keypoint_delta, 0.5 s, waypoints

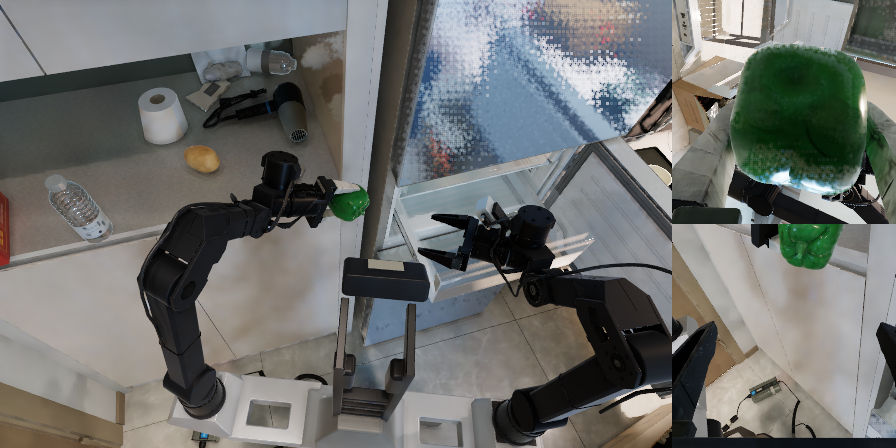R 192 682 437, -91 14 38, 40 23 89, 100. L 28 701 531, 85 40 34, 35 -92 21, 69. Camera 1098, 1 83 56, 100 -1 0

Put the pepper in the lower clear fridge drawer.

R500501500499498496502500504 L550533467502451454563383466
